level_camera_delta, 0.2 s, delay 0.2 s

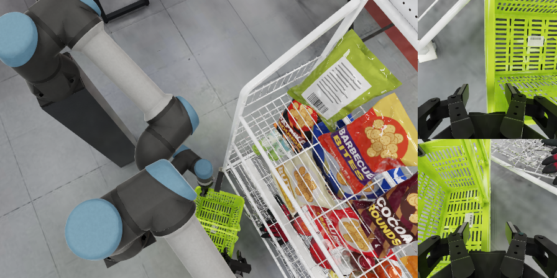R 108 1546 -83, 0 74 67, 95 22 -24, 53. L -12 1547 218, 3 99 -14, -25 -12 -96, 53. Camera 1726, 0 96 29, 100 0 0

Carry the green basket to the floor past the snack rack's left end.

R500504502500500500500 L500505497500500500499
